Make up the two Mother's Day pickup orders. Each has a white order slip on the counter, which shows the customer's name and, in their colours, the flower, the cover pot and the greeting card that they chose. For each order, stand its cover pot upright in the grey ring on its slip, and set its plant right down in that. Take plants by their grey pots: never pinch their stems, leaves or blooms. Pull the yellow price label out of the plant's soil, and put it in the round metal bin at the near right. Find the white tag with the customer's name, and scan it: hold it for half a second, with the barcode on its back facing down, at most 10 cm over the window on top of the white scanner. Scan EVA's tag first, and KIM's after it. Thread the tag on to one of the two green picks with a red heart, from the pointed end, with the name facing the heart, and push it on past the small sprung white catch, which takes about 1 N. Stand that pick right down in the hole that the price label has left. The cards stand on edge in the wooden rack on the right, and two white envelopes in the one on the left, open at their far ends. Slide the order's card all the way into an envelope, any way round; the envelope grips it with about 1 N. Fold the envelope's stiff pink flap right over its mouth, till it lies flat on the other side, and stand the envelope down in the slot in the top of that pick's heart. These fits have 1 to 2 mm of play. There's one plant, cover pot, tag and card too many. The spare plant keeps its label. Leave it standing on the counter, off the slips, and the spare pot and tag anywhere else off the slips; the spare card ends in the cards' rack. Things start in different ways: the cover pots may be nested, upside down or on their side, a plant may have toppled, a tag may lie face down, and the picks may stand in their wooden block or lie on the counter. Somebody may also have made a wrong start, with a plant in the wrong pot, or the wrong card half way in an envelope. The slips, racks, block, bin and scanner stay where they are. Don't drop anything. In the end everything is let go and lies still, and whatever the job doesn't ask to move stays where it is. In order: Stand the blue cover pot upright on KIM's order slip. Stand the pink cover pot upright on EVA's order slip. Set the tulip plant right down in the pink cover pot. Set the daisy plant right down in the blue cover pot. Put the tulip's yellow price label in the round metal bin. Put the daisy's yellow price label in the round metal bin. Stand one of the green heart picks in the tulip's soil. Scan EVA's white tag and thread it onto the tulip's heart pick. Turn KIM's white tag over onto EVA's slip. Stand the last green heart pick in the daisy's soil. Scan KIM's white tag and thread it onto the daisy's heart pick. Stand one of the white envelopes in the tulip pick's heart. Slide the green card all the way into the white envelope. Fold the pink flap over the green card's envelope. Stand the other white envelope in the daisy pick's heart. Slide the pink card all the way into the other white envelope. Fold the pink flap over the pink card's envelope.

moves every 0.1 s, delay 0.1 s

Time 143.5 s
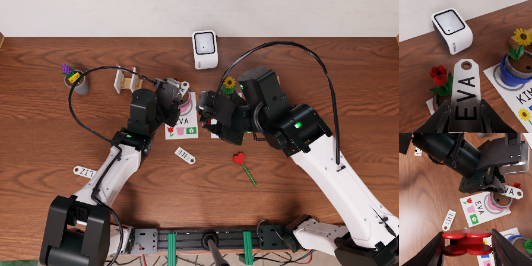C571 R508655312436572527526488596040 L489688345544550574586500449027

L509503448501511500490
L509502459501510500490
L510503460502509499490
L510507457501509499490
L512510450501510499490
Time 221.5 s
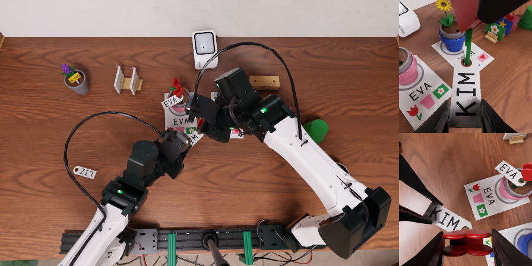C571 R505674316444581517525497597040 L497689308561551560571499429027

R500506502498500498490
R499507502
R499507502
R500505501499500499490
R500505501
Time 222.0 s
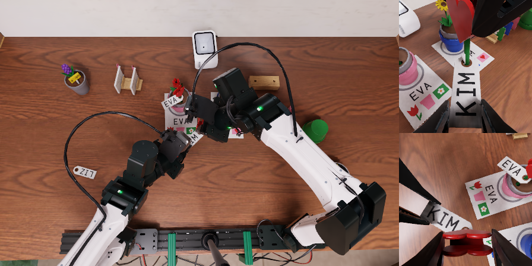C571 R504677317446583515525499597040 L497689308561551561571499429027

R499508502498500498490
R499509502498500498490
R499508502
R500506502498500498490
R500508502
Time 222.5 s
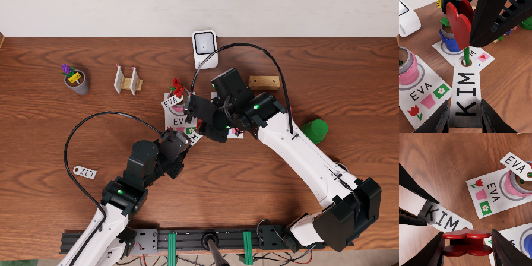C571 R504679317447584513525501597040 L497689308561551561571499429027

R499508502
R500507502498500498490
R500508502
R499508502498500498490
R500504501
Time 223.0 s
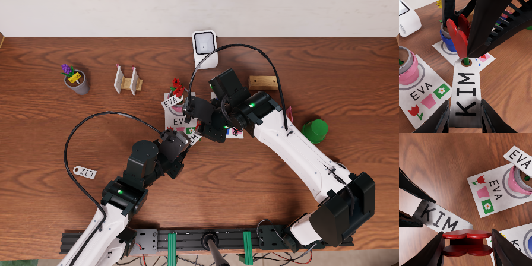C571 R504683318449585511525503597040 L497689308561551561571500430027

hold
hold
hold
L500500500500500500516
R500500500 L500500500500500500516
L490503489499500500513
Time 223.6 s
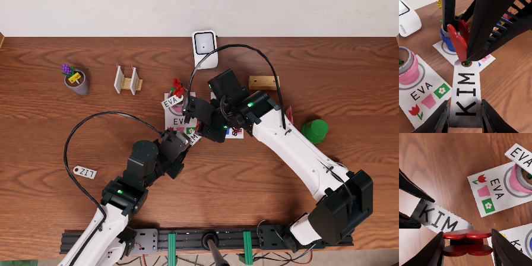C571 R504684318449586510526504597040 L497689308561551561571500430034

L480507478498500501500
L476510472497501501500
L478517491496499502500
L481518513495496502500
L482518527494494502500
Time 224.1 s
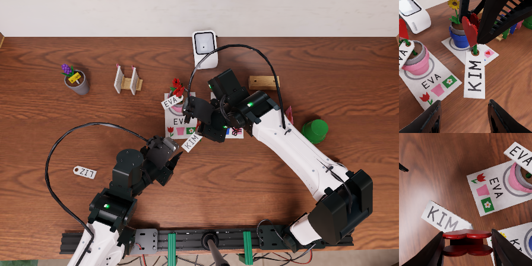C571 R504684318450586510526504597040 L489687305557550565575500434041

L488513522496496501500
R506493505502504502490 L489506521498496500487
R512487511504507503490 L487504521499496500487
R516482514506510504490 L484506525498495501493
R520476518508513504490 L483509525497495501500
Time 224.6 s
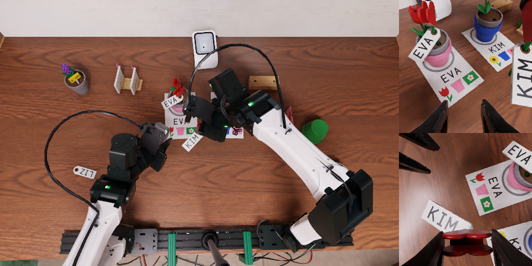C571 R505684318450586511527504596040 L482692314550555567581498441029

R523469521509515505490 L482508528498494501500
R525466526510516506490 L479509531498493501500
R527465530510517506490 L477510532498492501500
R520470523508513505490 L482509523498494501500
R521468523509513505490 L481509523497494501500
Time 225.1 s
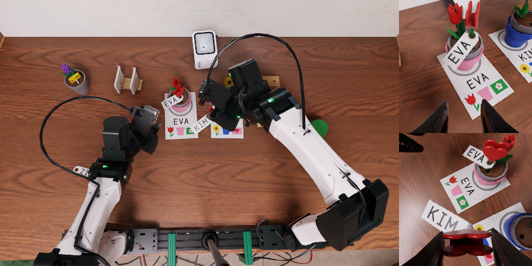C571 R514677328450582527544498590040 L473695328540558571588498452029

R523462527510514505490 L478508528497492501500
R529456532512516506490 L474509534497491501500
R521460524511512505490 L481509522498493501500
R520466524509512505490 L480509522498493501500
R521469527508514504490 L478510527497492501500
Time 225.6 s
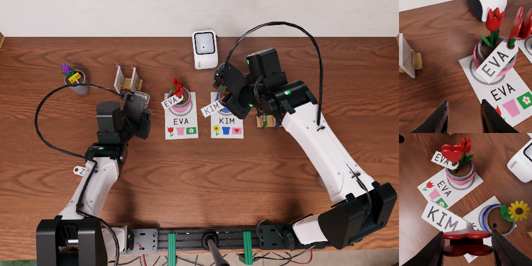C571 R522672337453579538558495582040 L466697339533560573592498460029

R527469534508516504490 L472511535497489501500
R520476527507513503490 L479510523497492500500
R517487521506513504490 L479511522496491500500
R516495516506514504490 L476512526496490500500
R521500514505516504490 L472515531495488501500
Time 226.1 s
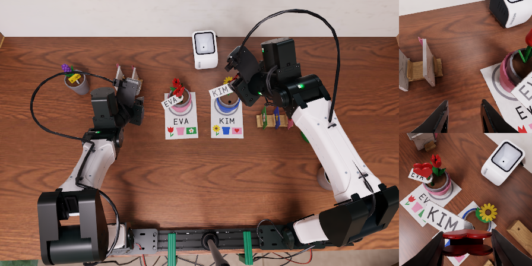C571 R529665346456574551569492572040 L458698351526561575595499469029

R518507505502512502490 L473522531494486501500
R512504501503508502490 L476525532495486501500
R507501499504504502490 L479527530495486501500
R505507501502503501490 L484522520497489501500
R504511503499502500490 L489515511498493500500
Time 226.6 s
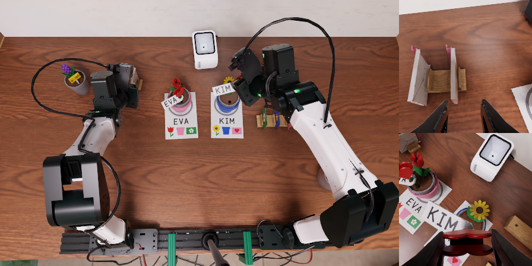C571 R532672349460573555576493565040 L450704365514564575598500482029

R504514504498502499490 L494511505499496500500
R503512505498502499490 L496510503499497500500
R503516505497502499490 L497511501
R503515505497502499490 L497512501
R503514505498502499490 L498512501
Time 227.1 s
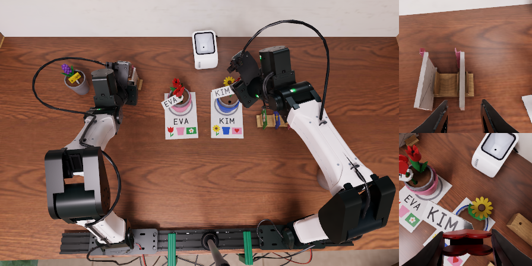C571 R532676349460575553576494565040 L448704367511564576599501486029

R503513505 L498512501
R503511505499502499490 L499511501
R503512504498502499490 L499511502
R503513504497502499490 L498511502499499499500
R503511504498502499490 L498511501
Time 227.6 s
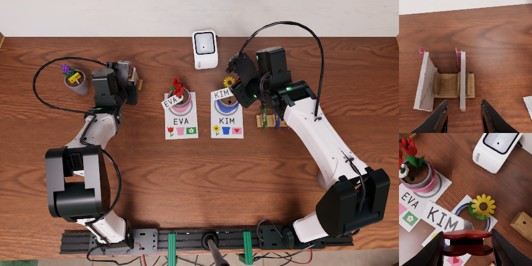C571 R531680350461577551576495565040 L448705367510564576599501486029

R503507504 L499511500
R503503503 L499512499
R503502503 L499512499
R503501503 L499510499
R503501503 L499505499
